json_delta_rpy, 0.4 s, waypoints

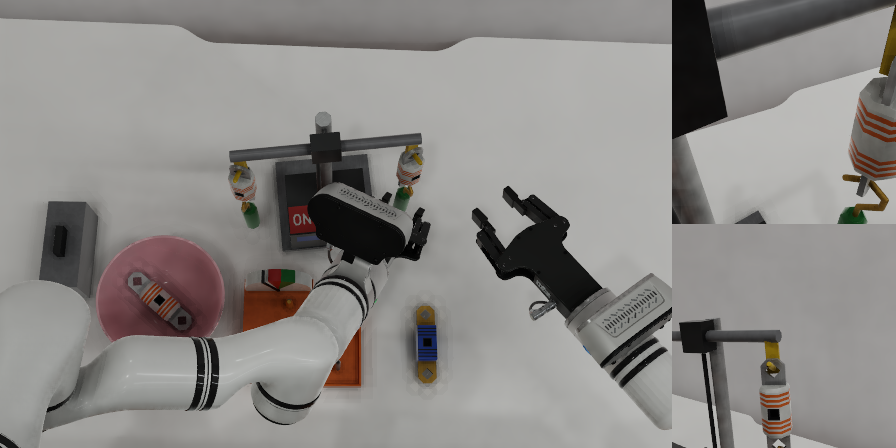R 407 -174 176, 78 60 -18, 61 -80 0, 36. L 428 -74 104, 68 -32 -65, -43 -90 0, 36. Camera 103 -10 1057, 31 1 -95, 3 -100 0

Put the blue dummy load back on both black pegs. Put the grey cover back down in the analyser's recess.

{"right": {"position": {"x": 12.2, "y": -2.4, "z": -64.3}, "rotation": {"roll": -10.4, "pitch": 22.1, "yaw": -1.4}}, "left": {"position": {"x": -50.5, "y": 107.0, "z": 56.7}, "rotation": {"roll": 4.5, "pitch": 15.0, "yaw": 8.4}}}
